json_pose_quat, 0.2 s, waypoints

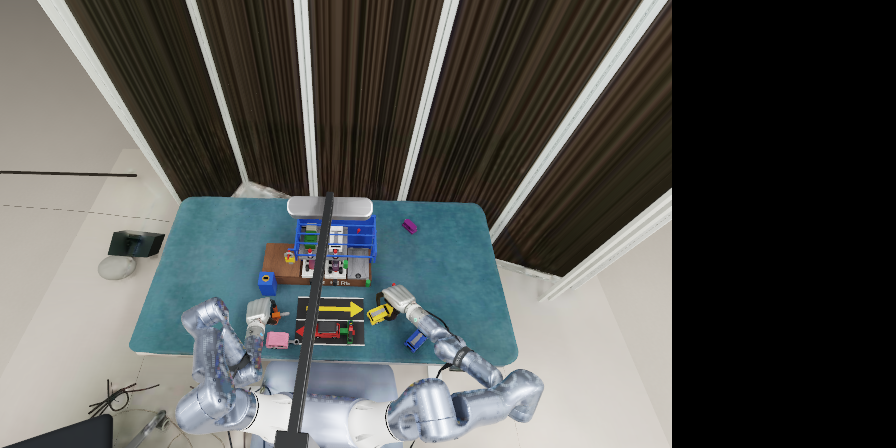R 363 -178 76, -31 61 -73, 89 46 0, 40, tips -23 94 112, -39 127 134, -34 77 77, -48 82 64, -65 80 58. L 341 201 32, 12 -48 -87, 97 25 0, 16, tips -6 102 111, 12 113 144, 13 82 72, 32 78 72, 49 80 66. Camera -93 -35 1273, 56 3 -82, 5 -100 0
{"right": {"position": [0.363, -0.178, 0.076], "rotation": [0.314, -0.483, -0.795, -0.192], "gripper": 0.040, "thumb": [-0.023, 0.094, 0.112], "index": [-0.039, 0.127, 0.134], "middle": [-0.034, 0.077, 0.077], "ring": [-0.048, 0.082, 0.064], "little": [-0.065, 0.080, 0.058]}, "left": {"position": [0.341, 0.201, 0.032], "rotation": [0.204, 0.593, 0.763, -0.158], "gripper": 0.016, "thumb": [-0.006, 0.102, 0.111], "index": [0.012, 0.113, 0.144], "middle": [0.013, 0.082, 0.072], "ring": [0.032, 0.078, 0.072], "little": [0.049, 0.080, 0.066]}}

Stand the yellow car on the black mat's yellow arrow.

{"right": {"position": [0.364, -0.156, 0.086], "rotation": [0.314, -0.517, -0.766, -0.216], "gripper": 0.025}, "left": {"rotation": [0.205, 0.593, 0.762, -0.159], "gripper": 0.000}}
